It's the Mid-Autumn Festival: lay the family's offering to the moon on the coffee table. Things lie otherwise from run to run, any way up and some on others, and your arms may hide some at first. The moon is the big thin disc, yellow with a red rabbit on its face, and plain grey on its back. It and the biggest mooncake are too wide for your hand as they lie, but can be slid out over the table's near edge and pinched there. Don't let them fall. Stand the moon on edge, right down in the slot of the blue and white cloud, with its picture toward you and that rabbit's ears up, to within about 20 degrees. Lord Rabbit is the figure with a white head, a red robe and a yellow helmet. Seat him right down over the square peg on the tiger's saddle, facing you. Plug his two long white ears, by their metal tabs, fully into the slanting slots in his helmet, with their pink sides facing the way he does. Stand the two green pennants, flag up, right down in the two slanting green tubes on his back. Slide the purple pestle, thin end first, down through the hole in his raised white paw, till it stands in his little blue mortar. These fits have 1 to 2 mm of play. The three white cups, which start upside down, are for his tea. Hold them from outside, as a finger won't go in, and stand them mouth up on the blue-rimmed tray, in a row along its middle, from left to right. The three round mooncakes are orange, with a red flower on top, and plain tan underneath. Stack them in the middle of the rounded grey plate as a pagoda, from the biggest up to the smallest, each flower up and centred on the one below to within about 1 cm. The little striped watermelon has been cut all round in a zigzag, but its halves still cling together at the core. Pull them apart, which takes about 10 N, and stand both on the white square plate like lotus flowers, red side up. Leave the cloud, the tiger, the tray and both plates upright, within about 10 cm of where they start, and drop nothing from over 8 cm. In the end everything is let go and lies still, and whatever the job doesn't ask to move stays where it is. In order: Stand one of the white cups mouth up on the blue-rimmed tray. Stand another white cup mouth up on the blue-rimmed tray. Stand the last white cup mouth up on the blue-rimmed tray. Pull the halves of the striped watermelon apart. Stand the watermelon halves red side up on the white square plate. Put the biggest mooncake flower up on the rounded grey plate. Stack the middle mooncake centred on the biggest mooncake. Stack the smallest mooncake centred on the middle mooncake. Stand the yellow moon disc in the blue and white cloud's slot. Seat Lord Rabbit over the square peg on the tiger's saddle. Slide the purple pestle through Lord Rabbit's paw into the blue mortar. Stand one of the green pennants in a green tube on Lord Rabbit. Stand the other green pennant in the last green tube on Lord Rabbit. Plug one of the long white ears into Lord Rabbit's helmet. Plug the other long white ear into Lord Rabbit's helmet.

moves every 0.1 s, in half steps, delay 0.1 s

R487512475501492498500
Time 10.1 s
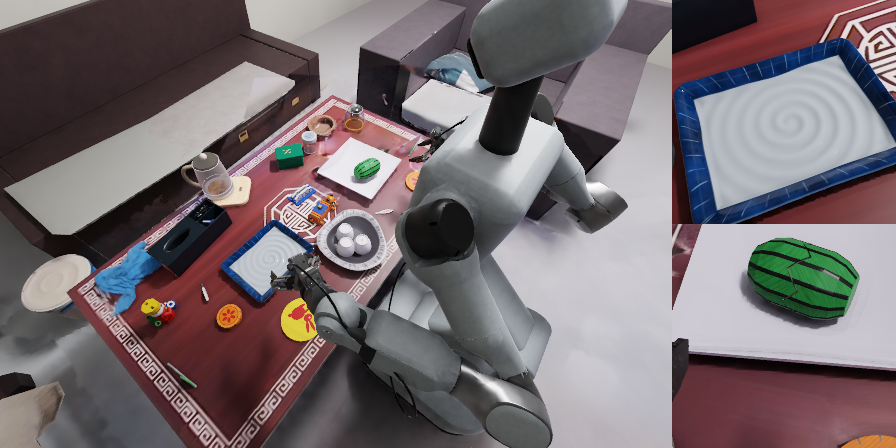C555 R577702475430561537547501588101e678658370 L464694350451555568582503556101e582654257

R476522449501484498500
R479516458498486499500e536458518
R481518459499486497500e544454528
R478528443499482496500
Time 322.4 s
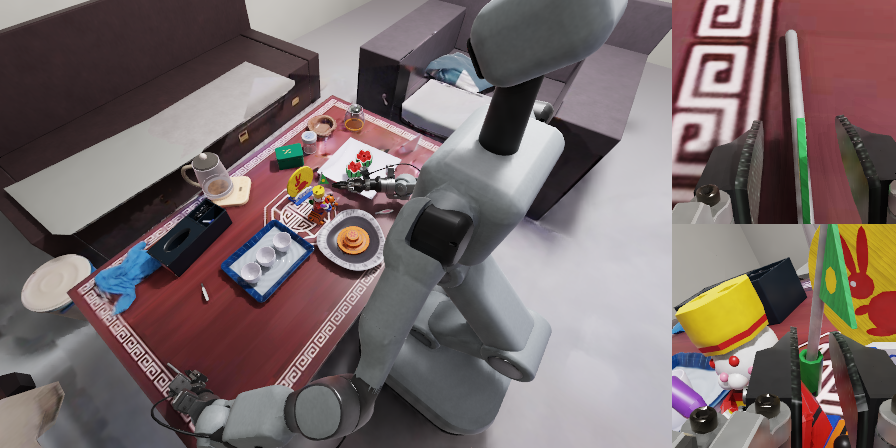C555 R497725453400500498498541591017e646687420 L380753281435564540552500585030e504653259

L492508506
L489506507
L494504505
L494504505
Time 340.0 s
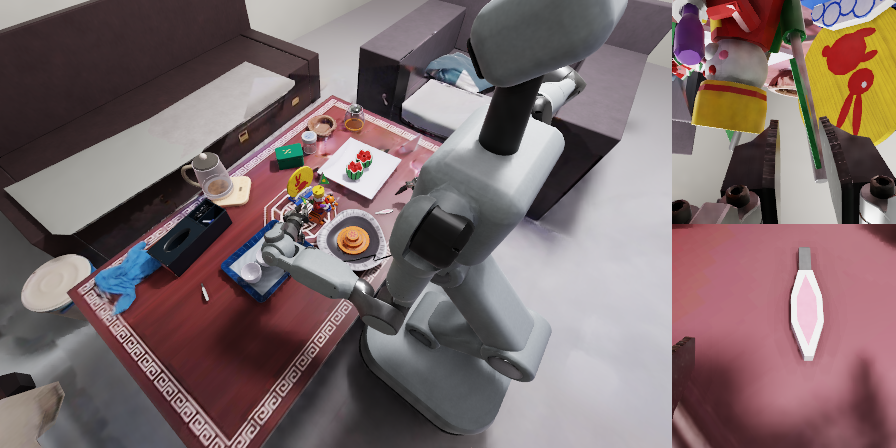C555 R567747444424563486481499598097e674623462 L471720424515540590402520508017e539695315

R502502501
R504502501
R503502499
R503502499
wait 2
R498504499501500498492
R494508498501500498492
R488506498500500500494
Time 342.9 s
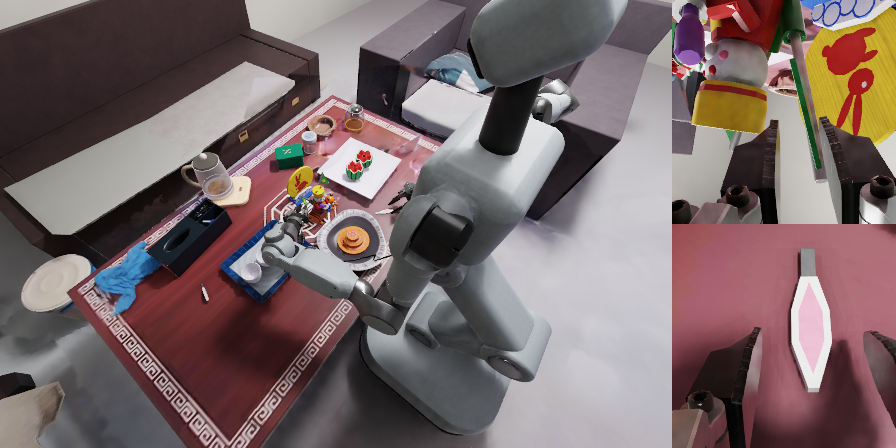C555 R559753442425564486481499598043e675635457 L471720424515540590402520508017e539695315

R493506502
R491504501
R492506500
R490506499
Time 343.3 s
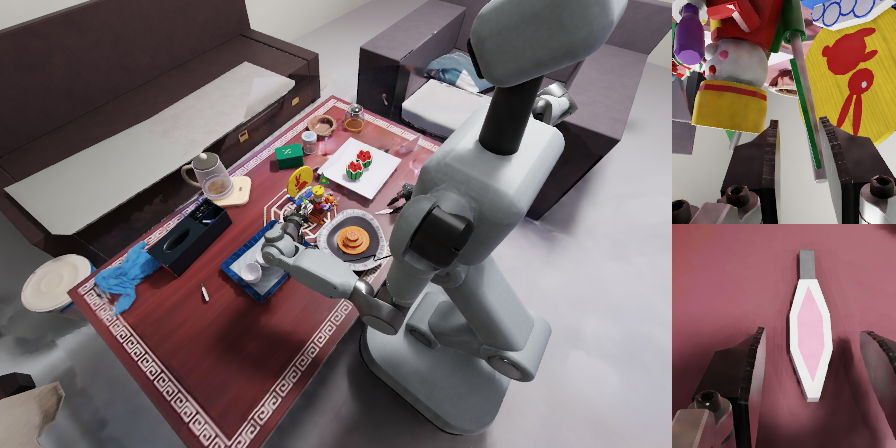C555 R558754442425564487482499598043e674637456 L471720424515540590402520508017e539695315

R494506500
R492506500
R492508500
R490508499
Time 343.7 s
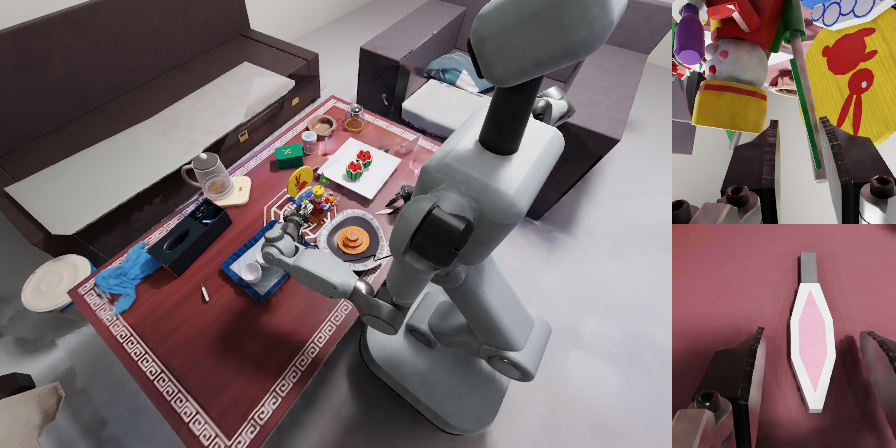C555 R557756442425564487482499598043e674639455 L471720424515540590402520508017e539695315

R494504500
R497504501
R499504502
R500506500
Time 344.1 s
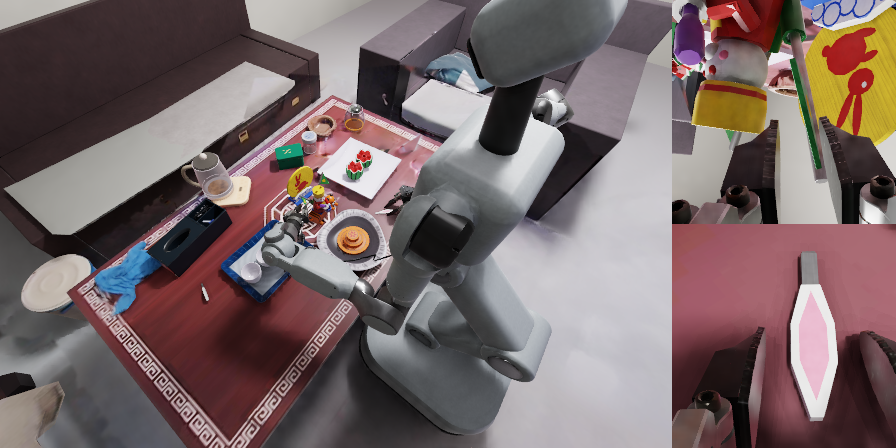C555 R556757442425564487482499598043e674641454 L471720424515540590402520508017e539695315

R498504499
R498506499
R500508500
R500500500
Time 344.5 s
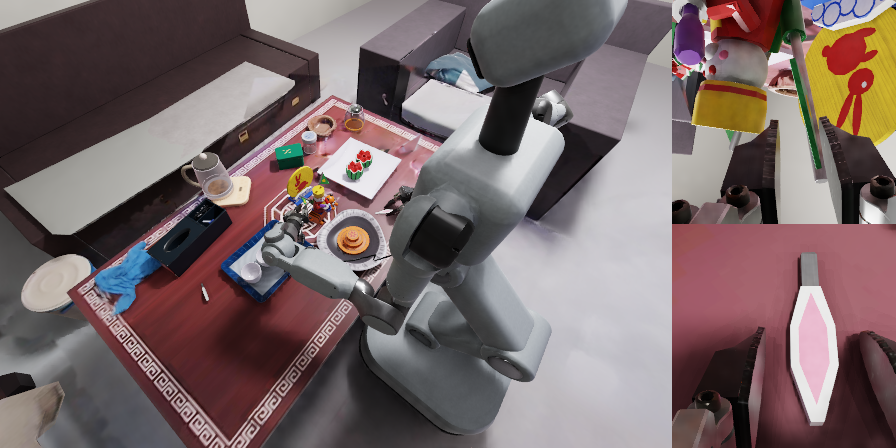C555 R555757442424564487482499598043e674642454 L471720424515540590402520508017e539695315

R500500500
hold
hold
hold
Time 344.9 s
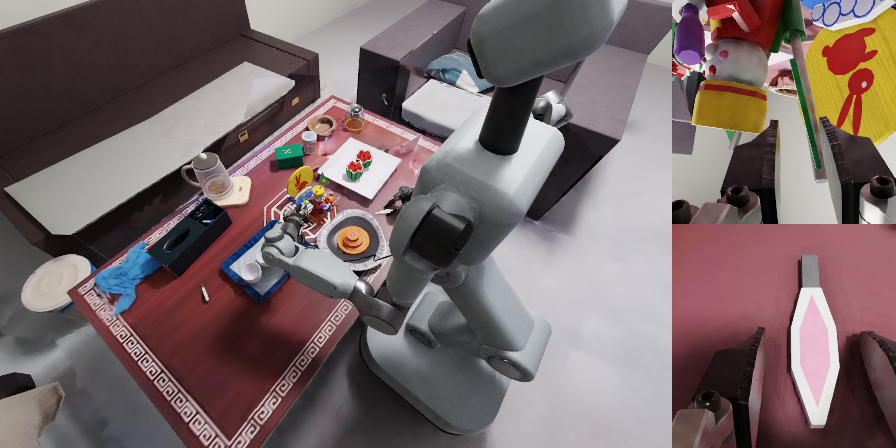C555 R555757442424564487482499598043e674642454 L471720424515540590402520508017e539695315

R500500500499500502465
R500500500499500502465
R500502500500500500476
R500500500500500500490
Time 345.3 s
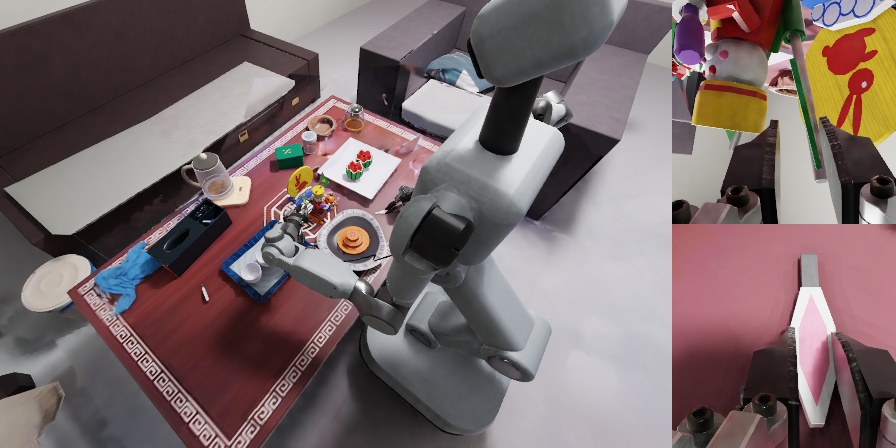C555 R555757442424564487482499598018e674641454 L471720424515540590402520508017e539695315

R500500500500500500490
R500500500500500500490
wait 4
R500482500 L503498499498502506506
R498462499 L506496500498502514506
R487444502508492500490 L509496499499504518510
R477436501514486502490 L511494499499504518507
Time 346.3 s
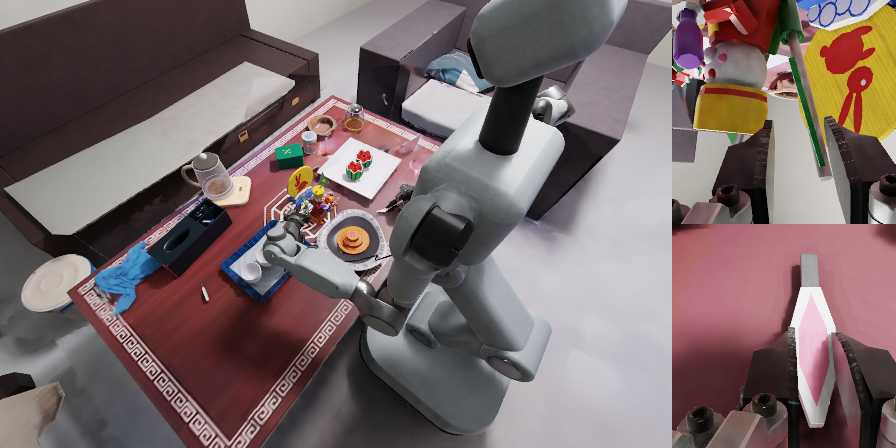C555 R555752442425565486480497598018e674637456 L472719424514542590401513509024e540695314

R466442502522480503490 L509494499498504520511
R460456502527476502490 L511494499499504523508
R455462503527476502490 L511496497499504523512
R455464505527476502490 L513494498499504523508e510496468
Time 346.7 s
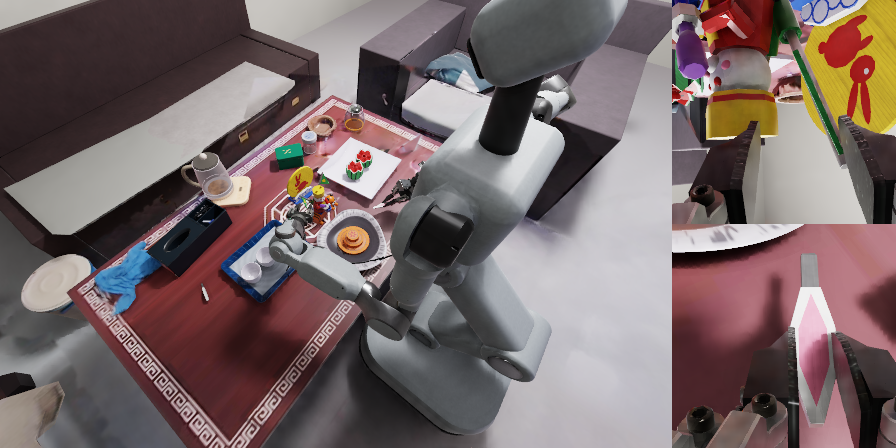C555 R549744442428568486464480591018e672633460 L473718424509544589401498511037e543695311

R455462505529474503490 L513492500499504525512e509494465
R453462504529474503490 L515494498497506524509
R453462502527474502490 L517494499499506523513
R456464501527474502490 L513492498499504525509
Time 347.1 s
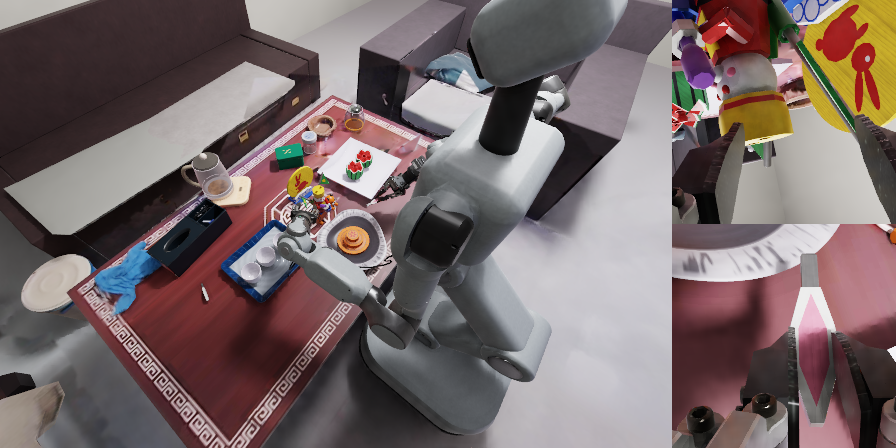C555 R541738443431571487448463577018e670635461 L475717424504546589403481515051e545694305

R455464503529476501490 L515494498499504525513
R456464501527476500490e485528502 L515490500499506525509
R454462499527474502490 L515494498499504525513e499490456
R453462504529474503490 L515492498499504525509e494486450
